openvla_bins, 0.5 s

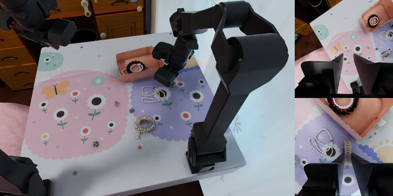R 84 -84 677, -17 46 87, 55 -69 47, 13. L -266 -147 498, 2 38 92, 95 28 -13, 26. Camera 563, 0 -56 -83

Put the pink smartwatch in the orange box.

118 84 85 129 143 153 0 128 128 128 128 128 128 82
